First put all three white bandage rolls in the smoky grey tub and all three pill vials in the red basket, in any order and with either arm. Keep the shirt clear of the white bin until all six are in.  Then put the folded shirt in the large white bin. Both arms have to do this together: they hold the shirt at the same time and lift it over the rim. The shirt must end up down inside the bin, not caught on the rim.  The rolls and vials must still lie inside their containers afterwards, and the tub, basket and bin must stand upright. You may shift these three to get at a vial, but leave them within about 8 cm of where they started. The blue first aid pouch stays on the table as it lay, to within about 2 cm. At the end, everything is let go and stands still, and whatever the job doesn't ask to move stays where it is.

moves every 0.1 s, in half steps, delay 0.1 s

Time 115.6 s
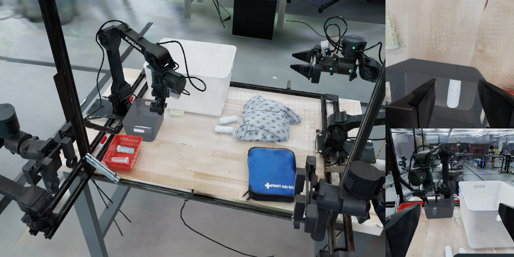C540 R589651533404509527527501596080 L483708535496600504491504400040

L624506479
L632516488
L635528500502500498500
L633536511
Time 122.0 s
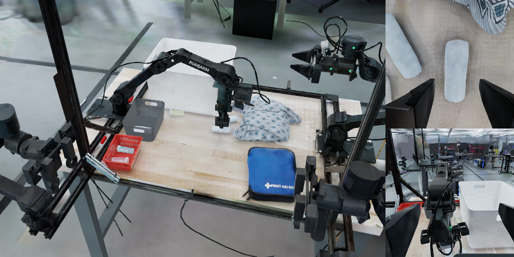C540 R589651533404509527527501596080 L539730543497600505490504401043

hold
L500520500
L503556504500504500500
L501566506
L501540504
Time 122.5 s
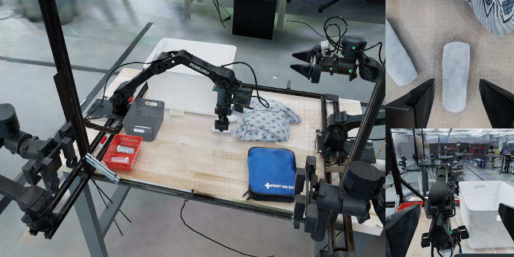C540 R589651533404509527527501596080 L540738543497600505488504401043

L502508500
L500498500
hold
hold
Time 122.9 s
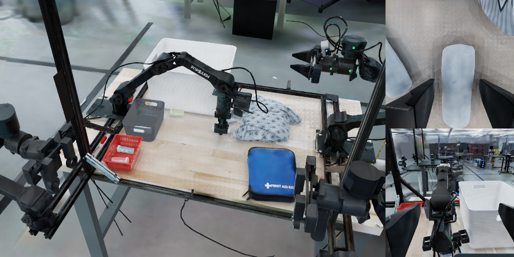C540 R589651533404509527527501596080 L539740544497600505488504401043

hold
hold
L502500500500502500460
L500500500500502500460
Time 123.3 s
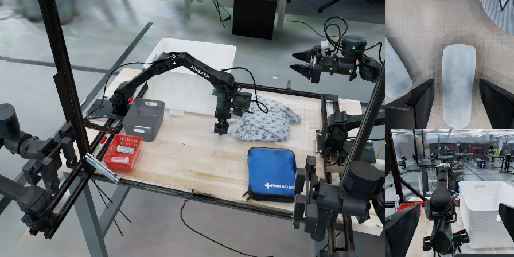C540 R589651533404509527527501596080 L539740544497600505488504401030

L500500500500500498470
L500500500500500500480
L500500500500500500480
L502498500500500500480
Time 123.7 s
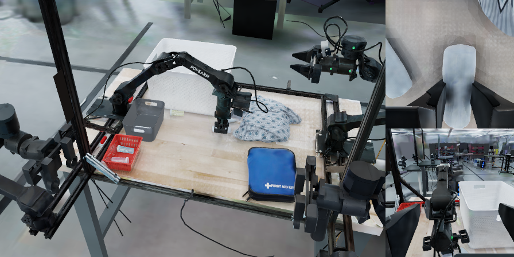C540 R589651533404509527527501596080 L539739544497600505488504401021

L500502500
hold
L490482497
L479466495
